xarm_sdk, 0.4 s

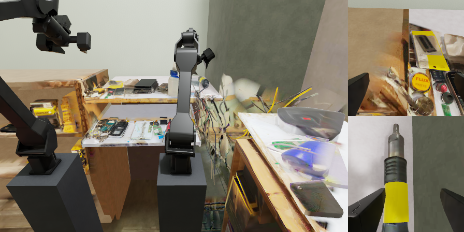R 592 -341 198, 56 -43 -70, 6 -83 56, 56. L 354 215 336, 79 1 -62, 3 -100 1, 86. Camera -431 -188 465, 88 0 -48, 0 -100 0
right.set_servo_cartesian([592.4, -340.6, 197.8, 141.7, -26.2, 23.5])
right.set_gripper_position(556)
left.set_servo_cartesian([353.6, 214.8, 336.5, 178.8, -51.9, 2.6])
left.set_gripper_position(850)

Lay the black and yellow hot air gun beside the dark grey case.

right.set_servo_cartesian([594.0, -345.1, 156.5, 142.1, -22.2, 20.7])
right.set_gripper_position(559)
left.set_servo_cartesian([353.6, 214.8, 336.7, 178.8, -52.0, 2.6])
